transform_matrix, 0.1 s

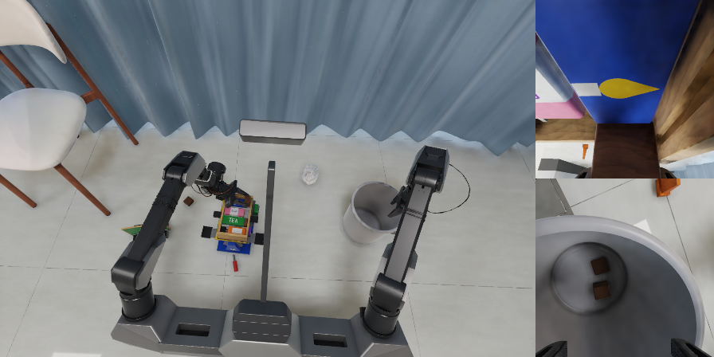R 336 -491 286, -9 26 -96, -90 39 19, 65. L 386 90 179, -5 -82 -57, 100 -6 0, 36. Camera -122 -13 1284, 49 1 -87, 6 -100 2
right matrix: -0.426 -0.900 -0.093 0.336 -0.882 0.391 0.262 -0.491 -0.199 0.194 -0.961 0.286; gripper: 0.065
left matrix: 0.034 0.998 -0.048 0.386 0.565 -0.059 -0.823 0.090 -0.824 0.001 -0.566 0.179; gripper: 0.036

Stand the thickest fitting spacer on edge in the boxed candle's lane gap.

left gripper: 0.065
